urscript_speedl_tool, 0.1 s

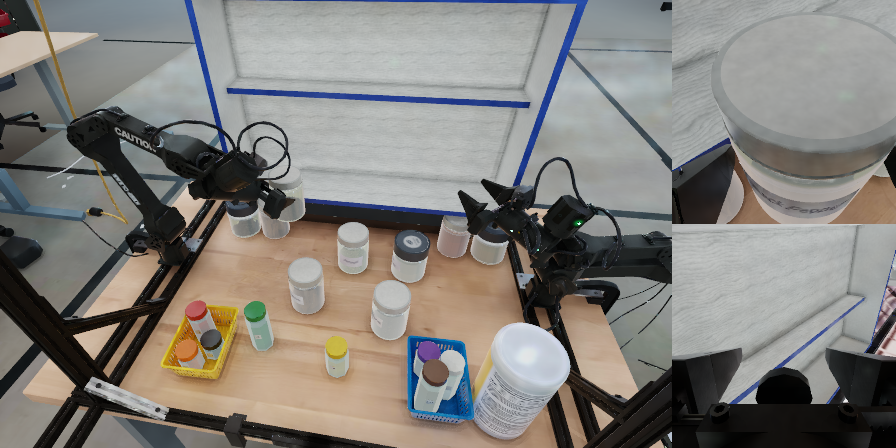R 296 491 672, -58 -21 79, -79 -8 -60, 80. L -144 519 707, 61 54 58, 69 0 -73, 78. Camera 740, -1 66 75, 100 2 0

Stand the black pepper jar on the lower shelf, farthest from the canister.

speedl(in_tool([0.000, 0.000, 0.000, 0.00, 0.00, 0.00]), a=5) # right
rq_move(0) # right
speedl(in_tool([0.164, -0.185, 0.078, 0.79, 0.00, -0.52]), a=5) # left
rq_move(74) # left
